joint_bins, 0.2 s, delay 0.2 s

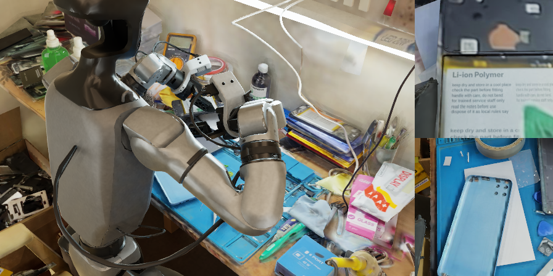R joints -21 -66 -19 -45 65 64 57, 174 -76 185, 4 83 -56, 99 -13 -11, 80. L joints -39 21 -1 -13 21 77 -53, 365 115 56, 62 -40 -67, -52 -85 3, 71. Camera -356 -607 752, 55 55 -63, 71 -70 0

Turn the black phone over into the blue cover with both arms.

118 146 144 158 130 123 138 255 102 156 119 177 104 98 80 94
